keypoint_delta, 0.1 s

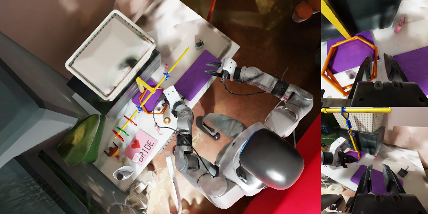R 193 1024 298, -91 32 27, 29 1 96, 20. L 29 1136 219, -42 64 65, 84 0 54, 24. Camera 1170, 0 99 14, 100 0 0

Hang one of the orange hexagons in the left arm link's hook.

R500500500501500504499500496 L498507500501498504494496499
